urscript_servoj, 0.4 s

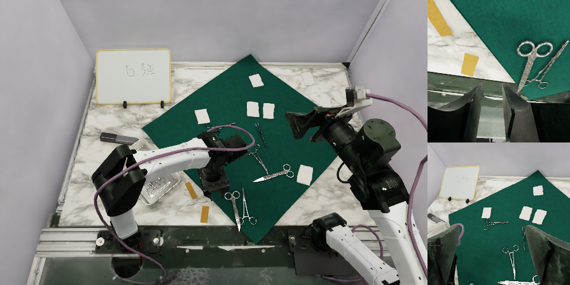R joints 19 38 56 -21 -5 16, 248 -193 363, 91 40 -6, 37 -88 -28, 88. L joints -59 99 73 -63 0 -72, 132 30 74, 0 -1 -100, 24 -97 1, 27. Camera -172 45 946, 49 -1 -87, -1 -100 1
servoj([0.3288, 0.6673, 0.9739, -0.3594, -0.0936, 0.2841]) # right
rq_move(0) # right
servoj([-1.0267, 1.7332, 1.2781, -1.0959, -0.0021, -1.2566]) # left
rq_move(175) # left

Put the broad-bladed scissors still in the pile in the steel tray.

servoj([-1.1927, 1.9692, 1.5305, -1.1357, -0.0066, -1.3452]) # left
rq_move(173) # left
